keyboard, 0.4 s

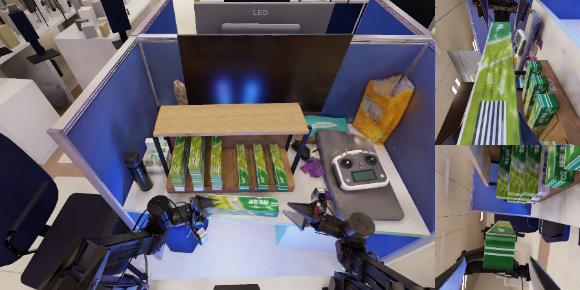R 205 660 307, -90 -1 44, 3 99 10, 65. L -19 661 326, 96 -1 27, 0 100 1, 34. Camera 849, -2 75 66, 100 3 0

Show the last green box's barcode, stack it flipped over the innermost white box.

R> d24 r2 w12 i6 e8 l4 z5 L> a2 r6 w16 k12 q12 l2 x34
